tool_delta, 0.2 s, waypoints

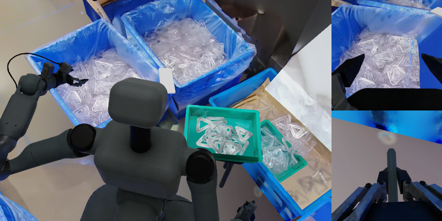R 457 1683 455, 44 72 53, 79 -4 -61, 16. L -426 1193 982, 47 58 67, 81 2 -59, 101. Camera 1720, 0 84 54, 100 0 0

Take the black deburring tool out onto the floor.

R495501508500501500484
